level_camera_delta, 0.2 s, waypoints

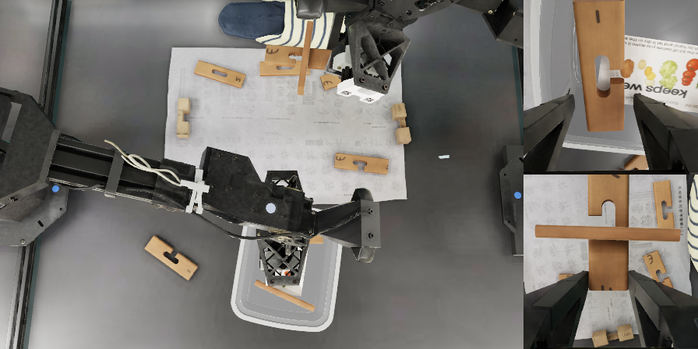R 79 543 277, -41 91 6, 12 -1 99, 27. L 12 696 64, -1 100 -1, 0 -1 -100, 41. Camera 790, -2 98 22, 100 2 0

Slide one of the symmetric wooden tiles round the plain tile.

R500500500500500500473 L499503500500500501501
